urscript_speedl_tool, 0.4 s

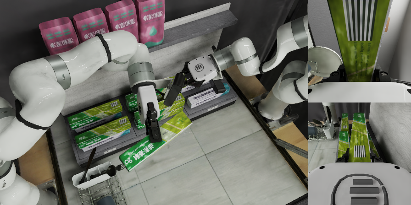R 107 843 607, -88 39 -28, -30 0 95, 35. L 5 660 272, 20 20 -96, 12 -98 -18, 39. Camera 1070, 1 86 51, 100 -1 0

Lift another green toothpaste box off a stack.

speedl(in_tool([-0.008, -0.019, -0.020, 0.00, 0.00, 0.00]), a=5) # right
rq_move(180) # right
speedl(in_tool([-0.055, -0.003, -0.020, 0.70, -0.15, -0.25]), a=5) # left
rq_move(181) # left
